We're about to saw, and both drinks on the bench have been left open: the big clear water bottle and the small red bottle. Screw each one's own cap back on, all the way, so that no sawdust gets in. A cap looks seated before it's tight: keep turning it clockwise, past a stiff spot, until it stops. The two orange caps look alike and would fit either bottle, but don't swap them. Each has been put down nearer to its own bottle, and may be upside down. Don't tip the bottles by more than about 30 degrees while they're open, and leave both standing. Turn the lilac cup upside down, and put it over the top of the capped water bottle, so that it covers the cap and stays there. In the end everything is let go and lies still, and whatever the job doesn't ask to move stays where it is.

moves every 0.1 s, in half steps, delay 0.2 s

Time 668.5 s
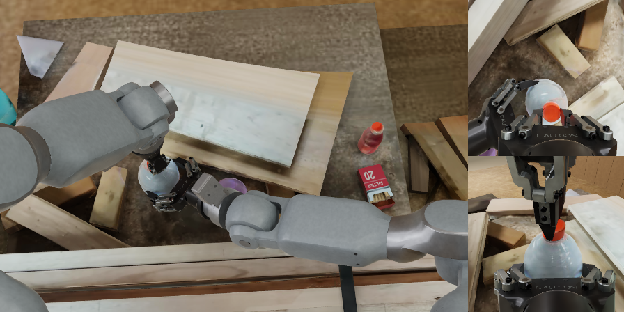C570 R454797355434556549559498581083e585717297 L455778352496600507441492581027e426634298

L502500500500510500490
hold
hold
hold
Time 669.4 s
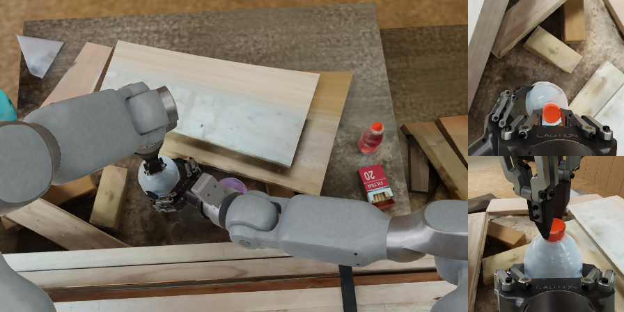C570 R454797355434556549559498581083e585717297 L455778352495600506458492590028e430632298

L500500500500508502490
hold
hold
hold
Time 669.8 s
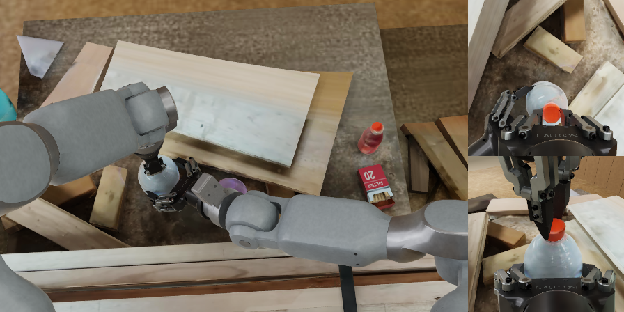C570 R454797355434556549559498581083e585717297 L455778352495600506461492592027e430632298

hold
L502500502498516500490
L502500502498532502490
L504500503497536504490
L506500503497538504490
L506500501498522500490e488506500
L506500501e478508498
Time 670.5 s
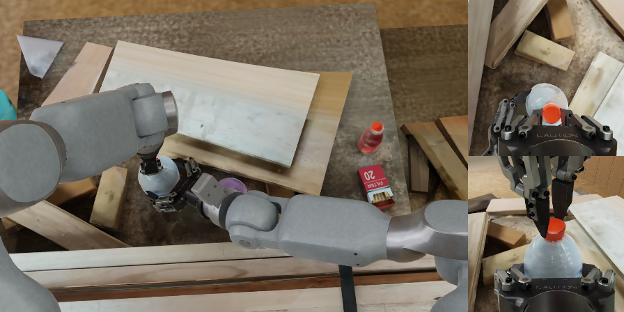C570 R454797355434556549559498581083e585717297 L454778352494600506482493598028e432632298

L508500501
L506500501
L506500501
L506500501
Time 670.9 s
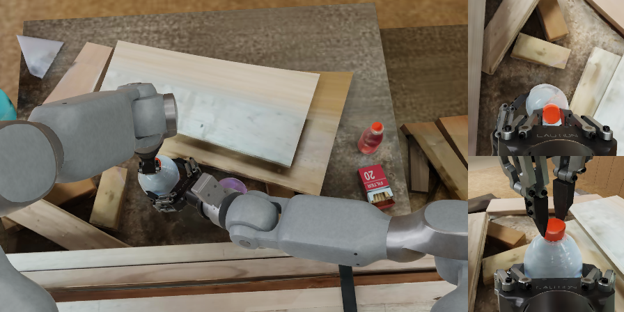C570 R454797355434556549559498581083e585717297 L454778352494600506488493599027e431632298

L506500499
L506500501
L506500501
L506500501
R500500500500500500519 L506500501500500498522
R500500500500500500519 L506500501500500498522
R502498498500500500517 L504498499500500500519
R502494498500500500506 L492498499500498502507e478508498
R514480486 L492486499e473500492
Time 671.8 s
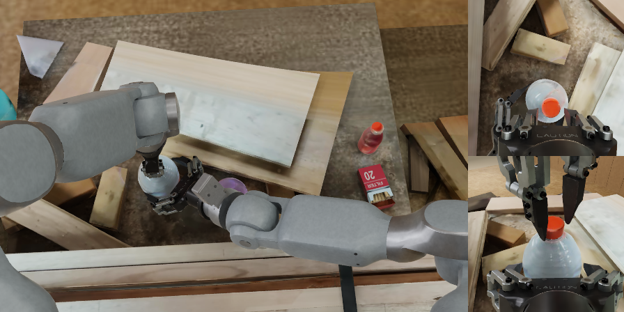C570 R454797355434557549559498581098e586717297 L457778352495600506488493599044e431632298

R527466474 L495476495
R543448462 L497454493
R550438452 L497440493
R553442460499470492500 L501440492500484476540
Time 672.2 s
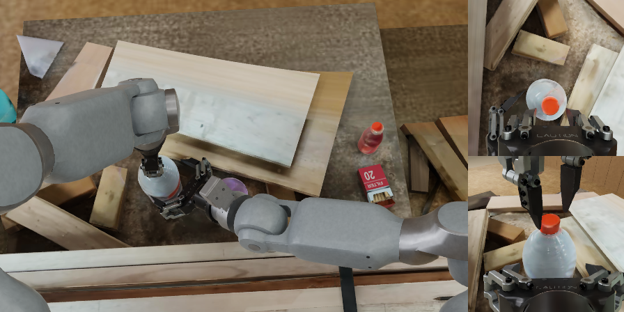C570 R460794352435557550559497581101e591714296 L457773352495600506488494599048e426631296

R552450470497442481500e562410506 L506446491500470449540
R581450511501436480500e554402507 L498450489498462439540
R598458520499436484500 L510450486494464438525
R617480527500436486500 L514450486488466439513
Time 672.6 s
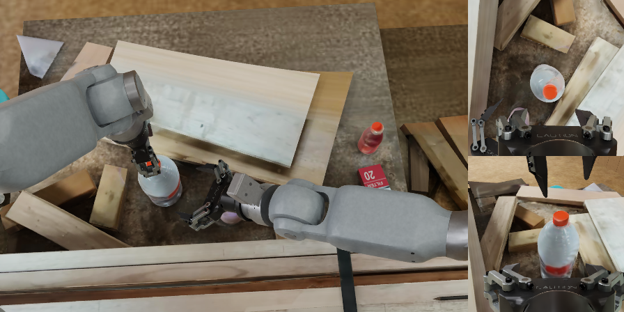C570 R471786342429564528533496594101e604701295 L459761351518598507473498596082e413627286

R621494526500434490500 L516448488486468439505
R610516522499442494500e481490517 L509456493484472447500
R589524525500450498500e468516521 L505466493483478453500
R558526518498464502500 L505478497489484468500
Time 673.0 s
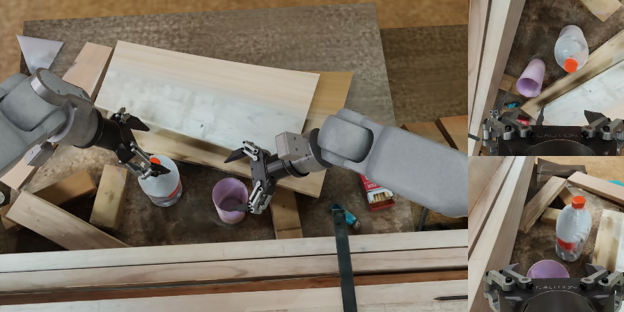C570 R493783342429570490484497599101e607688297 L464749348558581508456523587101e393634274

R542524517500476500500 L498488500491488480500
R520514511500488500500 L500494498496494489500
R505506507 L494504499
L494508497
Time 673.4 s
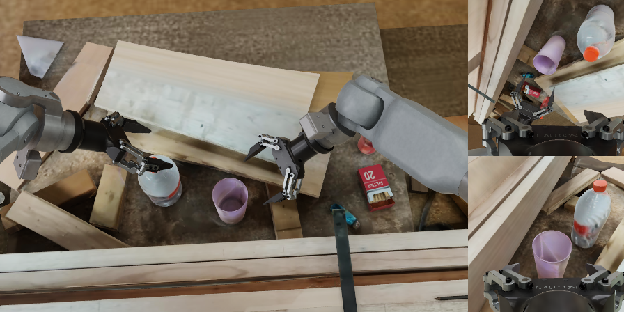C570 R505787344434570473460498592101e602690301 L467744348573567509455539580101e386640270

R496498497 L494508497
R496496497 L494508497
R496496497 L494508497
R494498497 L494508497
R494498497 L494508497
R496496497 L496506497
R496496497 L498504500
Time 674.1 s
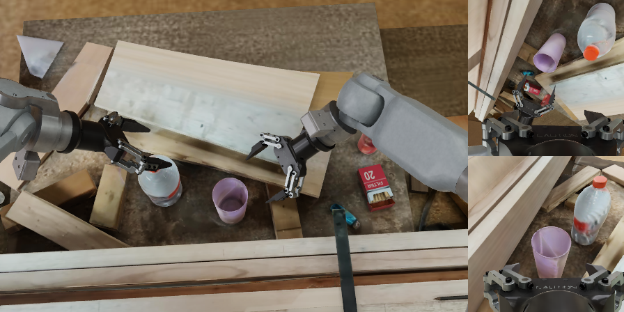C570 R506788345434570472460498592101e601691301 L466743348574566510454539580101e386641270

R496498497
R496498497
R494496497
R494496497
R496498497
R496498497
R496496497
R494496497
R496498497
R496498497
R494496497
R494496497
R496498497
R496498497
R496496497
R472524485 L505490497496498489500
R449550475 L507480495489494478500
R446556469 L511468496483488465500
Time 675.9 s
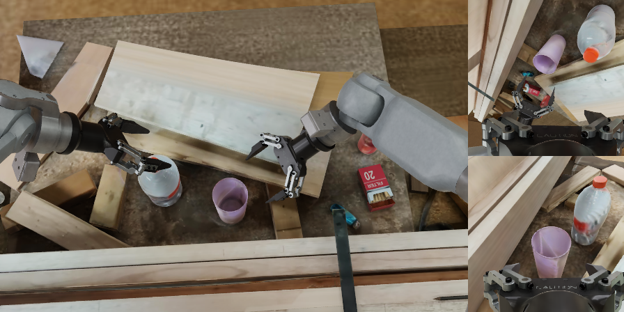C570 R506788345434570472460498592101e601691301 L466744348574567510454539580101e385641270

R457546477 L515458496481486456500
R470532487 L513454494476488449500
R476524486 L515448494473488445500
R485516491 L511456498474492451500
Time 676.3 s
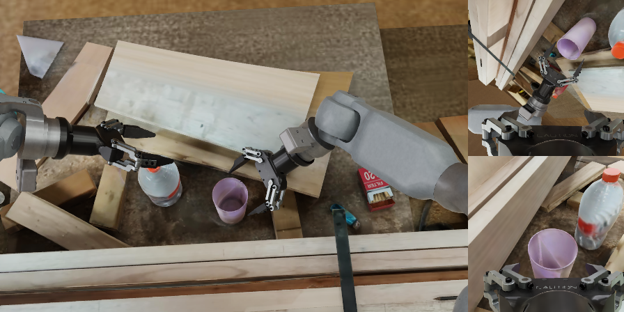C570 R496798340434570472460498591101e595697303 L470736345589544508463562569101e382648269

R489512494 L511462496477496456500
R492506497502498500460 L508470499483498469500
R492502497502498500460 L509480497489498478500
R494498499500498500460e499510496 L506484501496500487500
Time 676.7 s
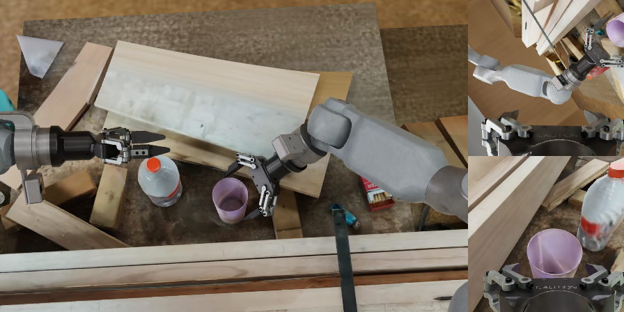C570 R494801339434570472460498591097e593699303 L472728344599513508485583553101e381658271

R494498497500498502460e499510496 L502496498
R494498499500500502460 L502496502
R496498499500500502460 L502496500
R496486499500500500460 L502496500
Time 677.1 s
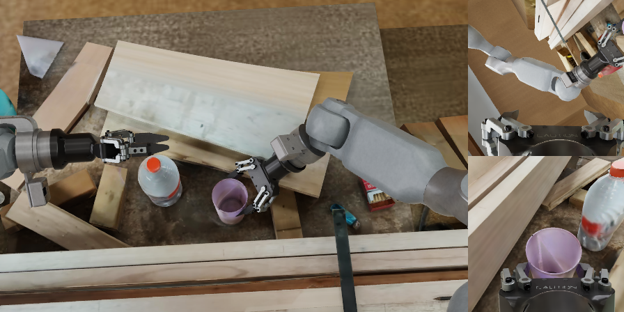C570 R493802339434570472459498591071e593700302 L473726344600506508491586550101e381660272

R496474497
R494446499 Le492510489
R492426499 Le490512488
R491424503529498495490
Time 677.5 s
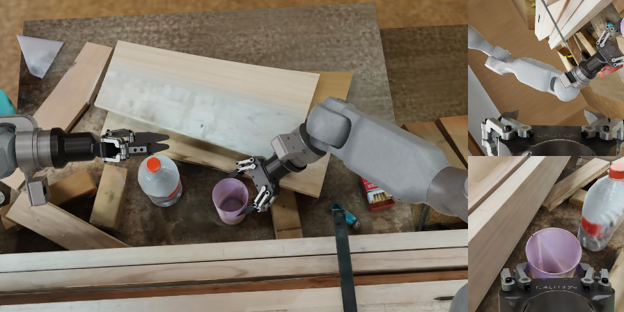C570 R494799338435571472460499592071e595698302 L473725344600506507491586550101e381660272

R491434503557500487490
R486430486565494488490e576454460
R482428475565490488490e561472459
R481424483570488495490
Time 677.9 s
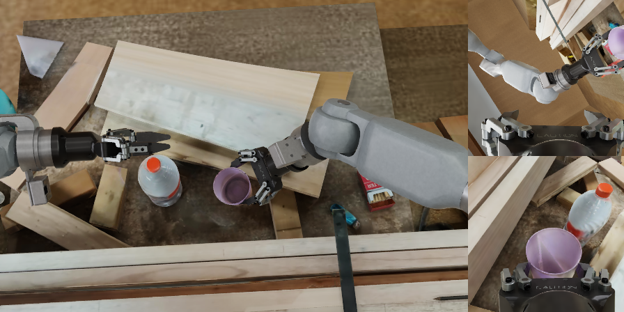C570 R496788342441581494461478589071e605688299 L474725344600505507492586551101e381662271

R479424480571482499490 Le492510489
R487430480568476503490 Le492512489
R487430480568470507490
R492430485567468511490e548506443
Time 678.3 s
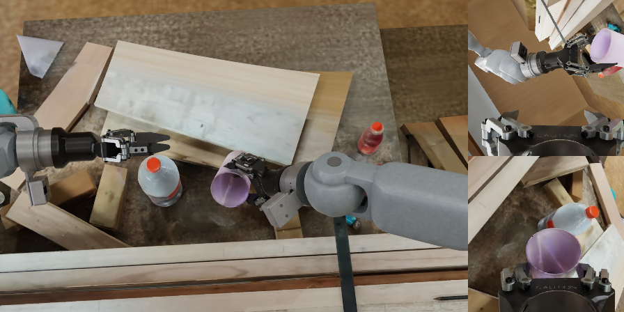C570 R495775343444576532453439563071e616683290 L473725344600506507491586550101e380663271

R493432483567466513490e546512443
R494436485558462518490
R494438485552454519490
R502438498552454519490
